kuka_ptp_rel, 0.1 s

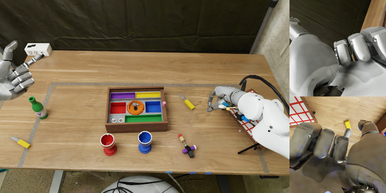R joints -61 -74 -7 -129 -9 -41 36, 508 -281 158, -8 24 -97, -89 42 18, 21, tips -62 -149 226, -58 -178 226, -31 -147 129, -10 -149 125, 9 -156 118. L joints 80 59 -41 -114 -131 45 28, 525 339 442, 53 -75 40, 45 -15 -88, 95, tips -64 112 217, -67 226 217, -20 150 122, 1 151 118, 20 157 110. Camera 26 -13 889, 59 0 -80, -1 -100 0

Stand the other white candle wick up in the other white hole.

R: PTP_REL {A1 -4.41, A2 1.91, A3 5.42, A4 0.73, A5 -2.19, A6 1.39, A7 1.46}
R: GRIP(28.2)
R: SET_thumb({thumb_x -0.5, thumb_y 0.9, thumb_z 0.3})
R: SET_index({index_x -0.4, index_y -1.1, index_z 0.3})
L: GRIP(95.0)
